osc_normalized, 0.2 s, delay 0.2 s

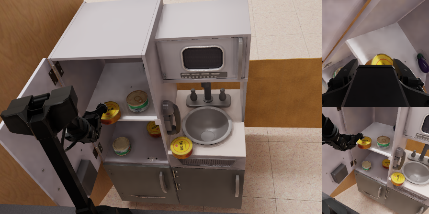R 339 113 275, 84 25 -48, 53 -56 64, 55. Camera -201 -250 891, 67 21 -72, 14 -98 -15

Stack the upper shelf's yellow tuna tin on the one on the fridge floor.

[-0.039, -0.037, -0.023, -0.167, -0.147, 0.085, -1.00]
